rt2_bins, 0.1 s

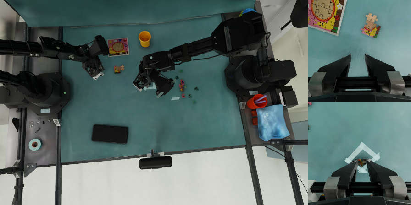R 20 -5 20, 0 1 -100, -63 78 1, 17. L 110 217 39, 11 -29 -95, -94 -34 0, 29. Camera -271 -8 861, 21 -1 -98, -10 -100 -1

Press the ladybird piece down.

0 128 127 127 127 128 128 205 128 128 128 128 128 128 137
